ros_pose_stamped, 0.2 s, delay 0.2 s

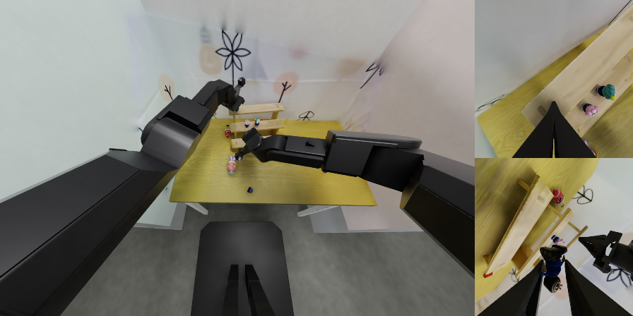R 615 -35 168, 86 14 -50, 30 65 70, 33. L 779 27 179, 41 -31 -86, -61 -79 -1, 0. Base. Camera 219 26 642, 50 0 -87, 0 -100 0
right_pose: {position: {x: 0.6155, y: -0.0346, z: 0.1678}, orientation: {x: 0.325, y: 0.801, z: 0.261, w: 0.428}}
right_gripper: {position: 0.0327}
left_pose: {position: {x: 0.7794, y: 0.0271, z: 0.1788}, orientation: {x: 0.911, y: -0.314, z: 0.254, w: 0.083}}
left_gripper: {position: 0.0000}
base: {forward: 0.0000, left: 0.0000, turn_left: 0.000}

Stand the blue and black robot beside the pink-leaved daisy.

right_pose: {position: {x: 0.6676, y: 0.0195, z: 0.1666}, orientation: {x: 0.069, y: 0.830, z: 0.161, w: 0.530}}
right_gripper: {position: 0.0005}
left_pose: {position: {x: 0.7714, y: 0.0317, z: 0.1630}, orientation: {x: 0.917, y: -0.309, z: 0.238, w: 0.083}}
base: {forward: -0.0001, left: 0.0000, turn_left: 0.000}
